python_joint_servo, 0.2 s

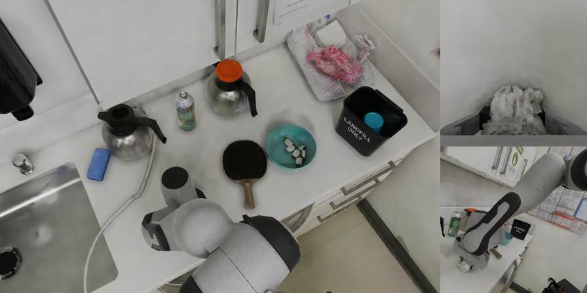R joints 46 37 -10 -121 16 156 -48, 462 321 18, -1 0 -100, 90 44 -1, 52. Camera 84 206 1212, 46 0 -89, -2 -100 -1
arm.servo_j([0.811, 0.646, -0.179, -2.110, 0.278, 2.731, -0.829])
arm.gripper.move(0.052)

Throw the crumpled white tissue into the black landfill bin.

arm.servo_j([0.818, 0.606, -0.192, -2.123, 0.266, 2.703, -0.823])
arm.gripper.move(0.049)
